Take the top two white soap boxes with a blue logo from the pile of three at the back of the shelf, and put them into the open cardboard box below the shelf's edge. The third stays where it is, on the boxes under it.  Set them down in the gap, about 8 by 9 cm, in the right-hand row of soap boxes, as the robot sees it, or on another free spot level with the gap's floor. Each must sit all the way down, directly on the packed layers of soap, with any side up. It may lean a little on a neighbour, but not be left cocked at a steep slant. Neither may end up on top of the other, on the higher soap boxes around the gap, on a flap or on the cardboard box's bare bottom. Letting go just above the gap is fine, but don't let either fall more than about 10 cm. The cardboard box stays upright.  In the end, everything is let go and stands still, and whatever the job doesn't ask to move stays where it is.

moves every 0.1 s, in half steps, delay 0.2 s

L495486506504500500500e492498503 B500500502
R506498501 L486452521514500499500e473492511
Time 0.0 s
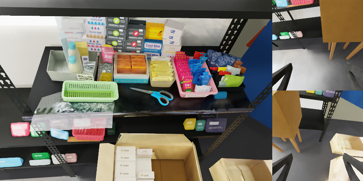C551 R619745271500554584599487508099e636721155 L487745257485555582599514509099e491721140

R506498501 L466396541526502499500e441480522
R504500500 L452328560540506502500e412464537
R504500500 L453276564552508501500e391448545
R504500500 L463256549556512502500e379432544
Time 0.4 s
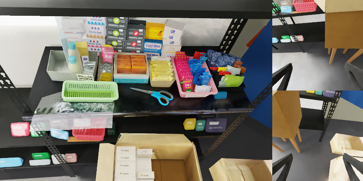C551 R619745271500554584599487508099e636721155 L482735262486547587599510511099e484718142

L481252526552516501500e375416540
L495258506548520499500e378404532
L512268485544522500500e385394525
L521298468534522501500e396388514
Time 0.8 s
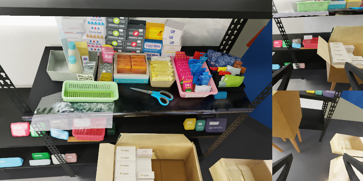C551 R619745271500554584599487508099e636721155 L473689270493513599600502507099e461704150

L532330457528524503500e411390503
L533364453520520502500e428398495
L530402457512516501500e445414490
L530432463508514503500e463434490
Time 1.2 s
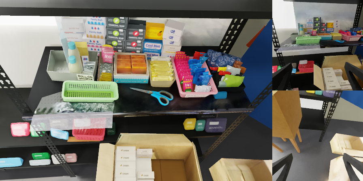C551 R619745271500554584599487508099e636721155 L474650265506490599600500494099e441683152

L524464476504508500500e479460494
L517488488e492484499
L517500496
L512504497
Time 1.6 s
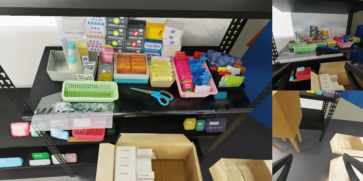C551 R619745271500554584599487508099e636721155 L477638259511485598599500489099e434671150

L510504499
L510504499
L510504499
L510502499
L506500499
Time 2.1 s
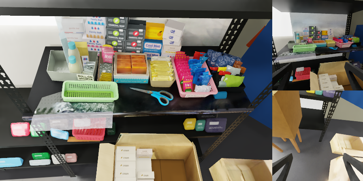C551 R619745271500554584599487508099e636721155 L477638259512485598599501488099e434670150

hold
hold
hold
B505499499
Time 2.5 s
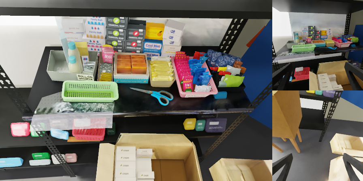C551 R619745271500554584599487508099e636721155 L478638258513485598599500487099e434670150

B510498497
B515497496
B518496496
B520496496
B520495495
B520495495
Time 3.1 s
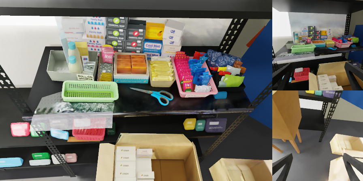C551 R619745274501554584599487508099e637721157 L479638262513485598599500487099e434670154

B520495495
B520495495
B520495495
B520495495
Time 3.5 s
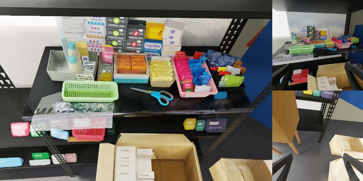C551 R621745278501554584599487507099e638721162 L481638267514485598599500486099e435670160

B520495495
B520495495
B520495495
B520495496
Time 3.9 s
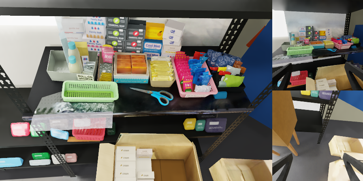C551 R623745282502554584599487506099e639721166 L483638273515485598599500485099e436670166

B520495496
B520495495
B520495495
B520495495
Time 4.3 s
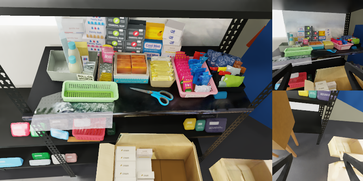C551 R626745287503554584599487505099e640721170 L485638279516485598599500484099e437670172

B520495495
B520495495
B520495495
B520495495
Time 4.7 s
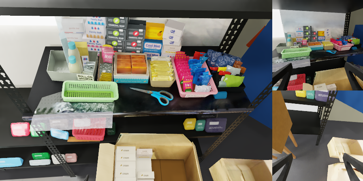C551 R628745291504554584599487504099e641721174 L487638285517485597599500483099e438670179

B520495496
B520495496
B520496496
B520496495
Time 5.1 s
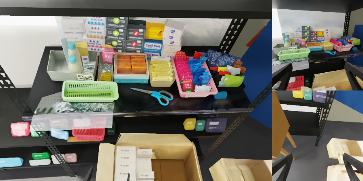C551 R630745296505554584599487503099e642721179 L489638290518485597598500482099e439670185

B520495495
B520495495
B520495495
B520495495
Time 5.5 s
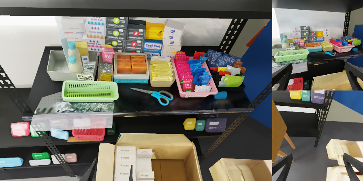C551 R632745300505554584599487502099e643721183 L491638296519485597598500481099e440670191

B520495495
B520495495
B520495496
B520495496
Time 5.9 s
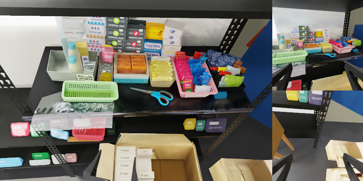C551 R635745304506554584599487501099e644721187 L494638302520485597598500480099e442670197

B520495495
B520495495
B520495495
B520495495
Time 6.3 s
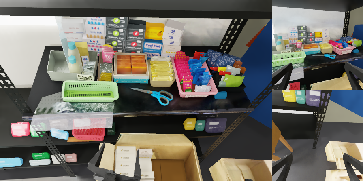C551 R637745308507554584599487500099e645721191 L496638307520485597598500479099e443670203

B521495495
B521496495
B521496495
B520496495
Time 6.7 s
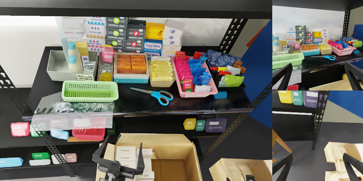C551 R639745313508554584599487499099e646721195 L498638313521485597598500478099e444670209

B520495496
B520495496
B520495495
B520495495
